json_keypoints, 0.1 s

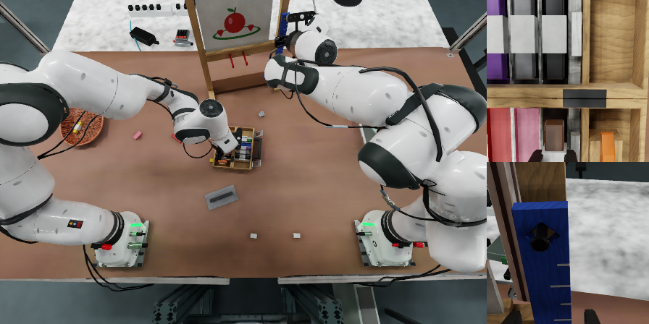R 728 -147 307, 85 17 -50, 20 -98 0, 46. L 329 125 42, 0 0 -100, -100 10 0, 16. Camera -58 18 928, 36 1 -93, 0 -100 -1
{"right": {"points": [626.2, -167.8, 367.2, 721.0, -114.8, 306.7, 734.4, -179.0, 306.9]}, "left": {"points": [328.8, 125.3, 161.8, 311.1, 127.2, 41.8, 347.4, 123.7, 41.9]}}

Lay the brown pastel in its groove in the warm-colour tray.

{"right": {"points": [644.2, -162.4, 359.7, 738.7, -108.8, 298.9, 752.3, -173.1, 299.0]}, "left": {"points": [330.8, 121.2, 156.0, 320.2, 121.9, 36.0, 340.1, 120.0, 35.9]}}
